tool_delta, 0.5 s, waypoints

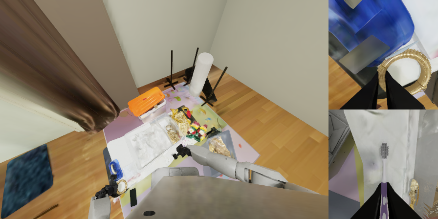R 93 1015 164, -36 92 13, -51 -32 80, 11. L -461 1016 -119, 2 98 17, 100 -1 -7, 13. Base. Camera 1035, -4 83 55, 100 4 0

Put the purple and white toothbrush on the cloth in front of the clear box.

R511502480500501499516 L517500482501501502517 B500500500
